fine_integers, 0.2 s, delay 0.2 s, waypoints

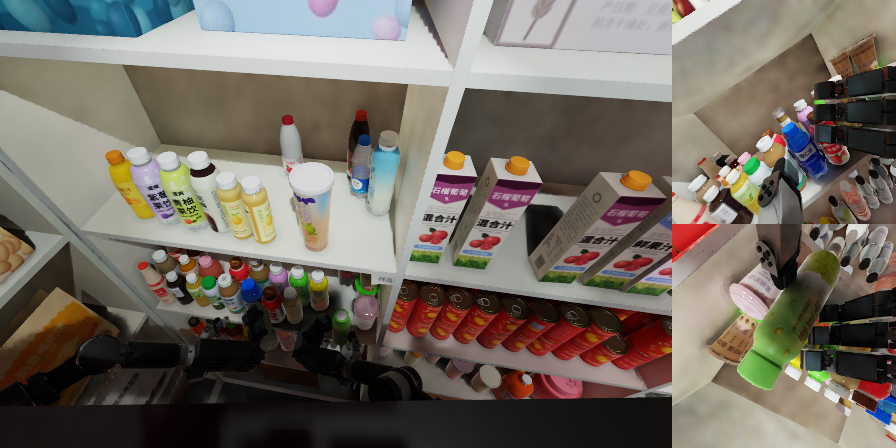R 395 -22 91, 90 -44 -8, -44 -89 -7, 27, tips -111 -60 135, -118 -122 127, -81 -124 123, -49 -130 117. L 387 278 187, 97 25 -8, 25 -97 0, 54, tips -110 61 134, -116 122 135, -92 142 135, -67 159 128. Base. Camera 40 0 951, 68 -1 -74, -1 -100 0
39456,-2222,9123,20613,-5488,19331,2675,-11105,-5955,13486,-11840,-12203,12686,-8071,-12400,12293,-4861,-13028,11684,38730,27838,18704,-21775,-2735,-20062,5374,-11025,6105,13432,-11639,12244,13543,-9195,14190,13527,-6737,15945,12803,0,0,0

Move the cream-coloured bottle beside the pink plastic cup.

38777,-3255,8924,20416,-5513,19273,2466,-11083,-5960,13484,-11883,-12265,12749,-8122,-12474,12352,-4829,-12982,11663,38751,27857,18708,-21772,-2732,-20065,5258,-11124,6061,13452,-11607,12207,13542,-9160,14144,13524,-6704,15899,12799,-11,-1,-2
